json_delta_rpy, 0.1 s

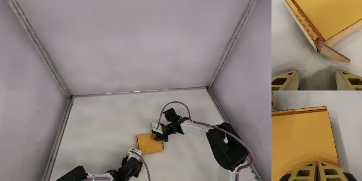R 333 -39 53, 1 74 -68, 100 -2 -1, 0. L 221 71 17, 64 -37 -67, -49 -87 2, 41. Camera -41 63 884, 68 -2 -73, -7 -100 -3

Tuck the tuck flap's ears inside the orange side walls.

{"right": {"position": {"x": 0.0, "y": -0.4, "z": 0.0}}, "left": {"position": {"x": 1.3, "y": -0.3, "z": -0.1}, "grip": 0.43}}
